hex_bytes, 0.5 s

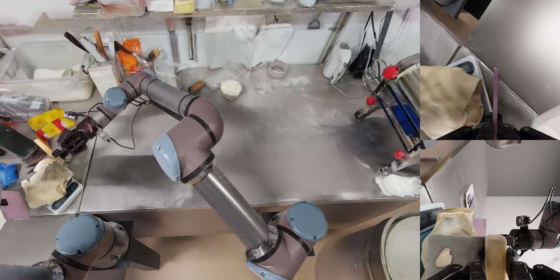R -551 754 401, -60 9 -79, -5 -100 -7, 28. L -718 800 236, 29 91 29, -67 41 -62, 6. Camera 923, 0 85 53, 100 0 0

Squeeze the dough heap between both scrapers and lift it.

84388C7158447EC7F8FEB7667836C181E84C858FEF
